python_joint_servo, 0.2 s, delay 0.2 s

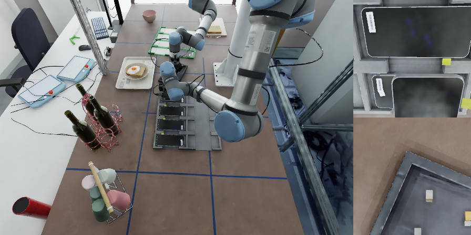R joints 26 -36 70 -82 106 -23, 429 26 19, 1 0 -100, 100 10 1, 15. L joints -43 -105 -95 -130 -128 -159, 443 279 86, -1 -35 -94, 100 -1 -1, 76. Camera 369 1127 995, 3 -58 -82, -100 -4 -1
right.servo_j([0.447, -0.637, 1.229, -1.426, 1.858, -0.407])
right.gripper.move(0.015)
left.servo_j([-0.751, -1.835, -1.651, -2.268, -2.238, -2.768])
left.gripper.move(0.076)

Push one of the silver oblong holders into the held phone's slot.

right.servo_j([0.447, -0.636, 1.225, -1.423, 1.858, -0.407])
right.gripper.move(0.006)
left.gripper.move(0.036)
